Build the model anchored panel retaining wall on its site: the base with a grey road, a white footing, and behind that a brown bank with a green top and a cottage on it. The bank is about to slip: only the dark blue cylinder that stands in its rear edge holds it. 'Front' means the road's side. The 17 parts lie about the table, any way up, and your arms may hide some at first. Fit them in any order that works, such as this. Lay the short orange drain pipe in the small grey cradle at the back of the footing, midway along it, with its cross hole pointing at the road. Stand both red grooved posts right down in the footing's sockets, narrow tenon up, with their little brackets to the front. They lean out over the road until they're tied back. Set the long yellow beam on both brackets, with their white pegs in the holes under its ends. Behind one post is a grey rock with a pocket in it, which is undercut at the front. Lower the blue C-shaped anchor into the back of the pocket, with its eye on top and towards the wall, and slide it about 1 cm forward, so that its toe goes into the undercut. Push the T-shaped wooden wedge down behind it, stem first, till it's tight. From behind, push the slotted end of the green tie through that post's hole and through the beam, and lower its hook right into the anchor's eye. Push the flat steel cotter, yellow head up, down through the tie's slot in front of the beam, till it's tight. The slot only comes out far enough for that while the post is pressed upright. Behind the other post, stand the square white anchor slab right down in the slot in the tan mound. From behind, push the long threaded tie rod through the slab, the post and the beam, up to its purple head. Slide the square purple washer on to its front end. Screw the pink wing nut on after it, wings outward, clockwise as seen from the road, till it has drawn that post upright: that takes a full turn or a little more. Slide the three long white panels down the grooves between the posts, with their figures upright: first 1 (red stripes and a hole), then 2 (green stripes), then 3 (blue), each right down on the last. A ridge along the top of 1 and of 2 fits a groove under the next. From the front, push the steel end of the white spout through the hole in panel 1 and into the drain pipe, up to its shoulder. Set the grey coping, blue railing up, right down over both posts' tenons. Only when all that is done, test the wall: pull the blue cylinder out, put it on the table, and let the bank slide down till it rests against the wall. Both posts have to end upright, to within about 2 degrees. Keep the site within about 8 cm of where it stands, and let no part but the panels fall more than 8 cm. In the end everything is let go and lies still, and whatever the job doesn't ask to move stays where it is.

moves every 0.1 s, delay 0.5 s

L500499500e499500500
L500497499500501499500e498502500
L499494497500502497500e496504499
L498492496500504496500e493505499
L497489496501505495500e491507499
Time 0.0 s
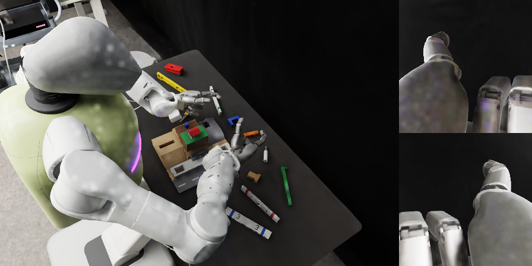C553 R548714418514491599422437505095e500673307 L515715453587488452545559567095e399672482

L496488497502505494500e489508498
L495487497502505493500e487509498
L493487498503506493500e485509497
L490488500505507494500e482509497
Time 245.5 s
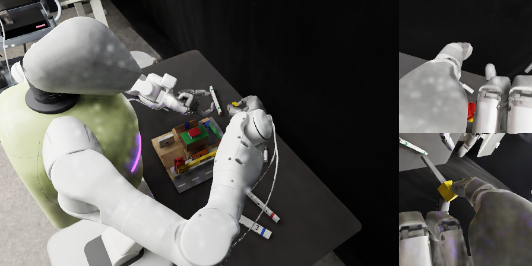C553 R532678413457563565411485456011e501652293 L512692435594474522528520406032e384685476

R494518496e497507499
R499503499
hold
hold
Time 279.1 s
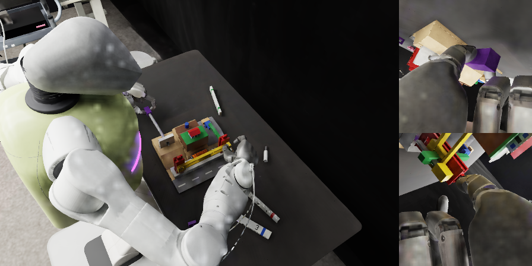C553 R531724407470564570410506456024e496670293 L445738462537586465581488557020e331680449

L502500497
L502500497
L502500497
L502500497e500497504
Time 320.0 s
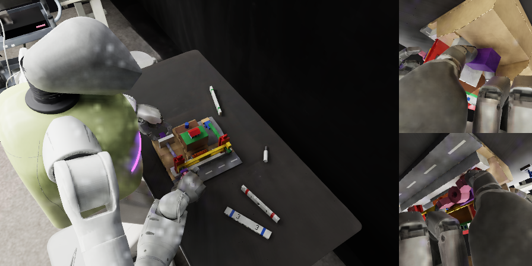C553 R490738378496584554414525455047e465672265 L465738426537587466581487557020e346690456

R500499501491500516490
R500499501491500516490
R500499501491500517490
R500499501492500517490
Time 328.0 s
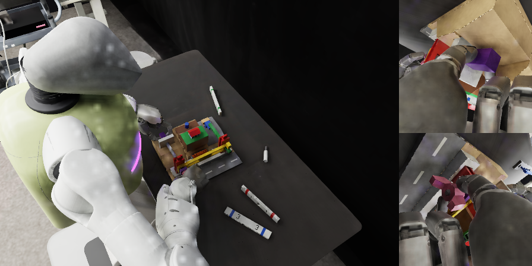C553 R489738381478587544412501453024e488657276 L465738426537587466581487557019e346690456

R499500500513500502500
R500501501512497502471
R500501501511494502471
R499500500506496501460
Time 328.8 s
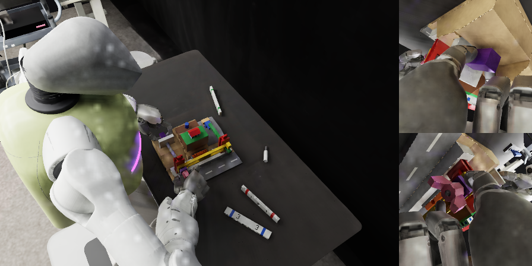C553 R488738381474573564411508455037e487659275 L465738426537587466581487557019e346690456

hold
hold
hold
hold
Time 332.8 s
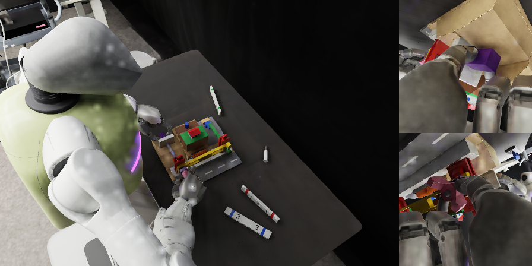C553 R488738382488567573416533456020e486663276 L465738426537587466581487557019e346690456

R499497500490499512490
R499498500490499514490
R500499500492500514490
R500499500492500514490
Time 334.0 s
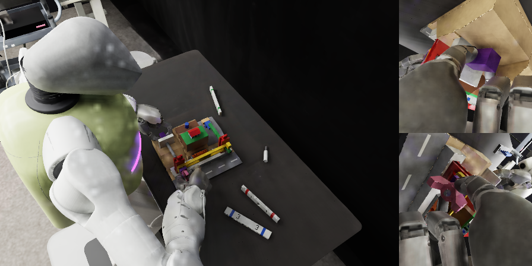C553 R488737382458572555413486453020e487658275 L465738426537587466581487557019e346690456

hold
hold
hold
R501500501496501507490
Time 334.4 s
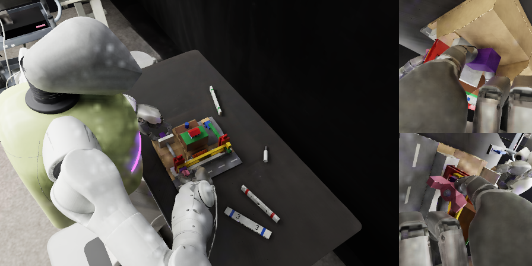C553 R488738382442567547419461456020e489658277 L465738426537587466581487557019e346690456

R501500501493502514490
R500500501492501515490
R500500501492500515490
R500500501492500516490
R500500501492500516490
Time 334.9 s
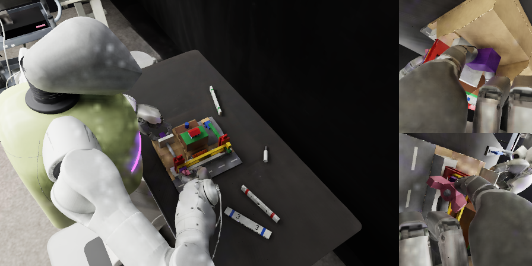C553 R488738382438564545422454457020e490659278 L465738426537587466581487557019e346690456

R500500500491500515490
R500500500491499515490
R500500501492499516490
R500500501492500516490
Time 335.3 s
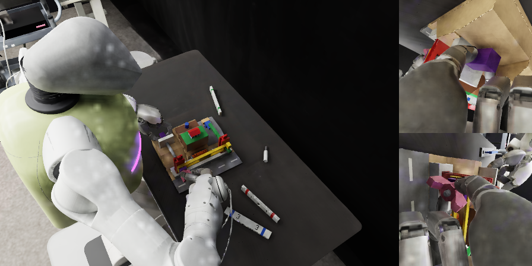C553 R488738383425553539434433465020e493660282 L465738426537587466581487557019e346690456

R500500501492500515490
R500500500492499515490
R500500500491499516490
R500501501491500516490
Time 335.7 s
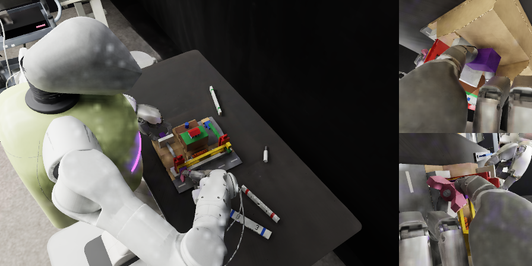C553 R488738383414539533453416475020e496662288 L465738426537587466581487557019e346690456

R500501501492500515490e511496525
R500500500492499515490e512494527
R500500500495499508490
hold
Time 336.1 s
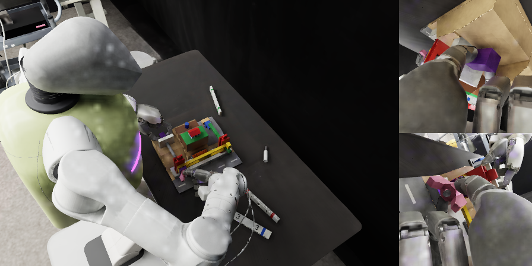C553 R488738383407521529474404486020e499664296 L465738426537587466581487557019e346690456

hold
hold
R500500500500500500514
R500499500500500500508
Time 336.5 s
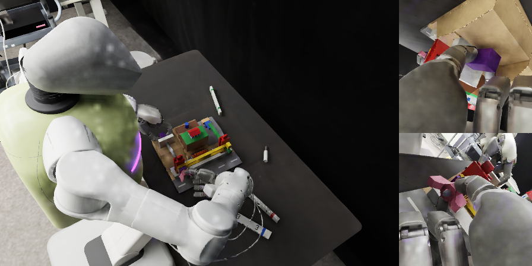C553 R488739383404503527496400497020e503664305 L465738426537587466581487557019e346690456

R500499500500500500506
hold
hold
hold
R500500498500500500512
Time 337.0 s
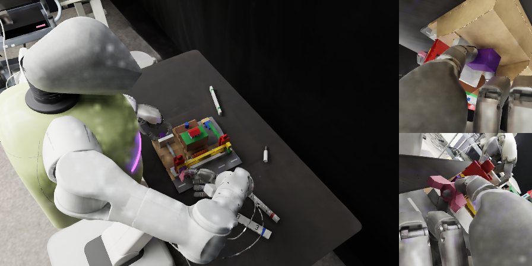C553 R488739383404503527496400498022e503664305 L465738426537587466581487557019e346690456

R500500497500500500512
R500500498504500493515
R500500498508500486510e501483487
R501500499509501484514e500481486
R501500499509500483510
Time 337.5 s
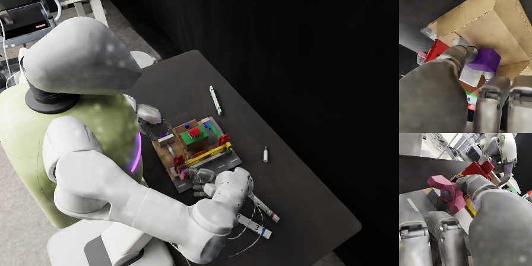C553 R488738383404503527496400498026e503664305 L465738426537587466581487557019e346690456

R500500498509500484513
R501499499509501484509
R501499499509501484506
R501499499509500484500
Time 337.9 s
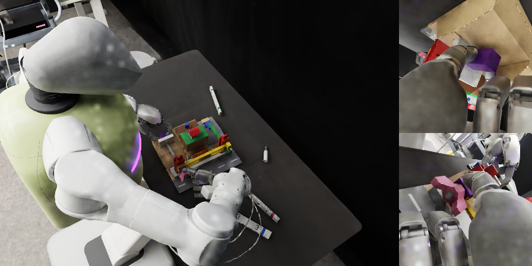C553 R488739382405514528483402491044e502661301 L465738426537587466581487557019e346690456

R500500499509500484500
R500500499509501484500
R500500499509501484500
R500501499509500484500
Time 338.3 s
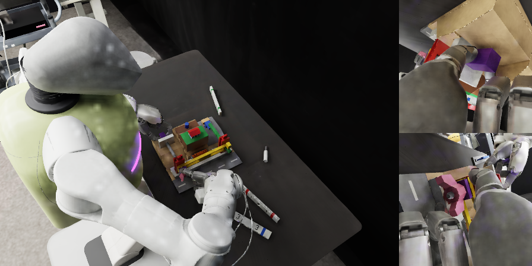C553 R488739382411533531459411478058e500657293 L465738426537587466581487557019e346690456

R500501498509500484500
R500500498509500484500
R500500499509500484500
R500501499509500484500
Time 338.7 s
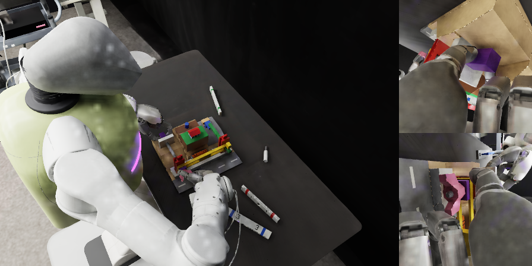C553 R488738382421549538439428467059e496655286 L465738426537587466581487557019e346690456

R499501499508500484500
R499501499508500484500
R500501499509500484500
R500501498509500484500e492506493
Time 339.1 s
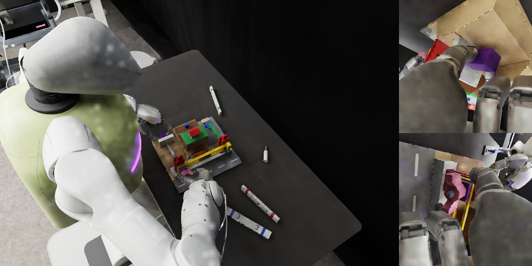C553 R489738381435562545424450459059e493654281 L465738426537587466581487557019e346690456

R500501499509500484500e493507494
R500501499509500484500
R500501499509500484500
R499501499509500485500
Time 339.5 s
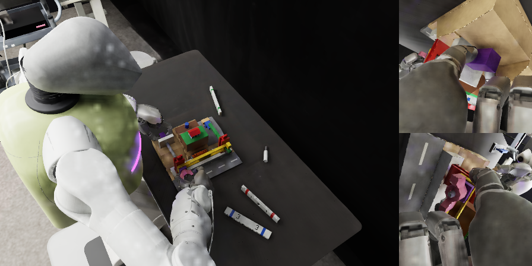C553 R489739381452569554414476454059e490655278 L465738426537587466581487557019e346690456

R499501499505500492460
R499501500501500498460
R500500500500500500460
R500500500500500500460
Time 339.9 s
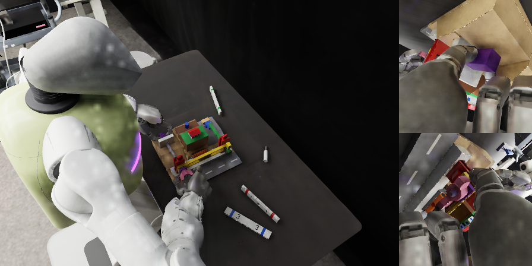C553 R489738380470571564412505453059e488657276 L465738426537587466581487557019e346690456

R500500500500500500460
hold
hold
hold
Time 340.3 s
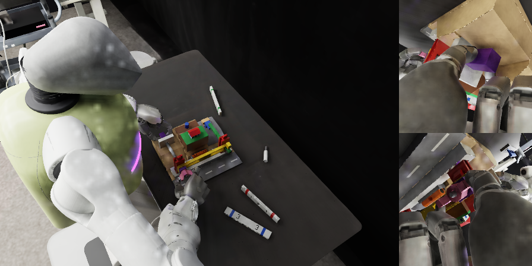C553 R489739380477570568413516454048e488659276 L465738426537587466581487557019e346690456

hold
R499500500496500507490
R499500500492501514490
R499499500491501516490
R499499500492500517490
R499499500492500517490
R499499500491499516490
R499499501491499516490
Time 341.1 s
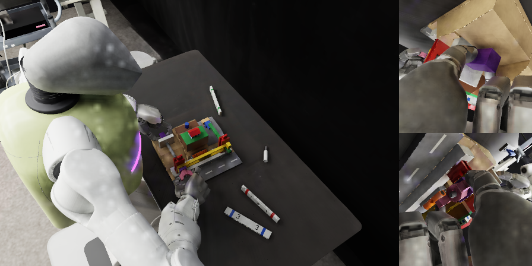C553 R489739380472570565412508454048e488658276 L465738426537587466581487557019e346690456

R500500501491500516490
R500500500491500516490
R499499500491500516490
R499500500491499517490
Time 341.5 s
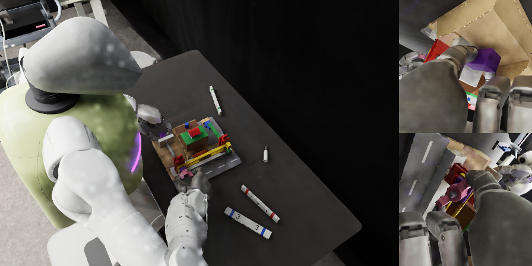C553 R489739380455569556413479455048e489656276 L465738426537587466581487557019e346690456

R500500501492499517490
R500500501491500516490
R499499500491500516490e505508510
R499499500491499516490e505509511
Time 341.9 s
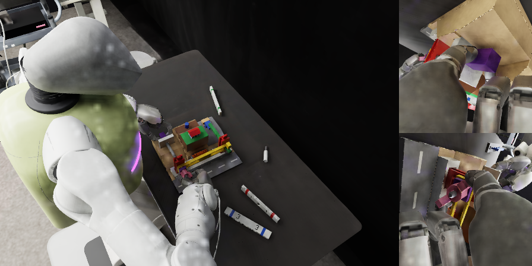C553 R489739380438563547421453460048e491655279 L465738426537587466581487557019e346690456

R499500500491500517490
R499500501491500517490
R499500501492499516490
R500500500492499516490
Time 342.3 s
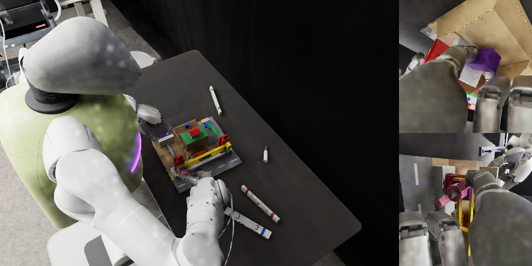C553 R488739380424551540436430468048e494656283 L465738426537587466581487557019e346690456

R500499500491500517490
R499499501491499516490
R499500501491499516490
R499500500495500509490e507497516
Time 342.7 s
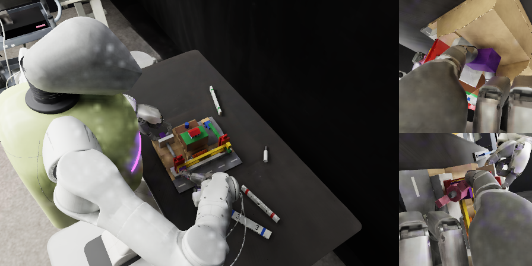C553 R488738380413535534457412479048e497659289 L465738426537587466581487557019e346690456

Re504494507
hold
hold
hold
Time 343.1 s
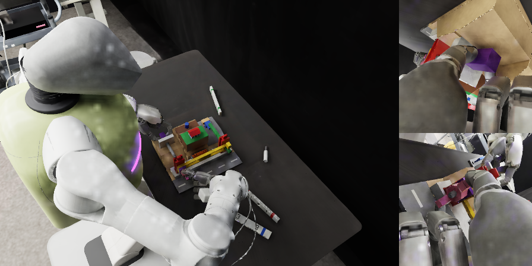C553 R488738380406516531480402491048e500662296 L465738426537587466581487557019e346690456

R500500500500499500514
R500500500500499500508
R500500500500500500508
hold
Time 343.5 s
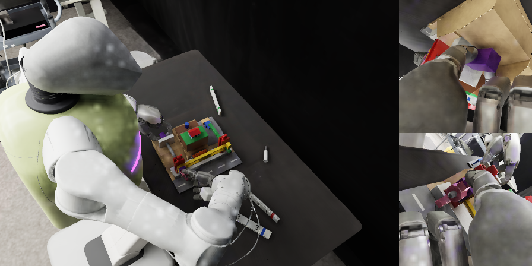C553 R488738380406513530484401494048e502661299 L465738426537587466581487557019e346690456

hold
hold
R499500499500500500513
R499499498500500500513
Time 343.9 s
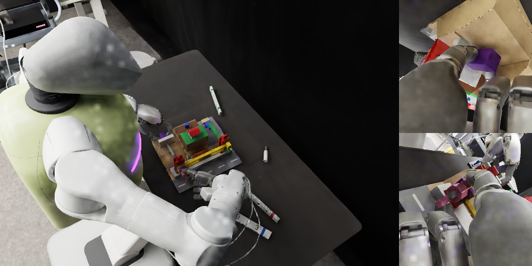C553 R488738380405513530485401493050e502661299 L465738426537587466581487557019e346690456

R500500499504500494506
R500501501507500487500e499488490
R500501501508500485500e498487488
R501500501509500484500
R501500501509501484500
